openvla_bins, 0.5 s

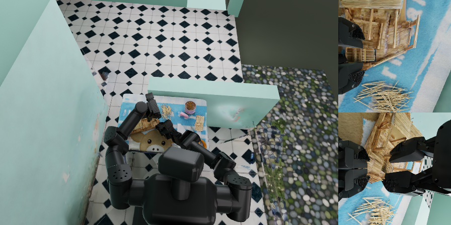R -78 96 1460, -57 -31 76, 75 -56 34, 2. L -113 46 1452, -8 32 95, 94 -28 17, 29. Camera 1347, 1 -49 -87

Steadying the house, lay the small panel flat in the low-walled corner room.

128 128 128 128 128 128 6 128 132 134 128 128 128 70
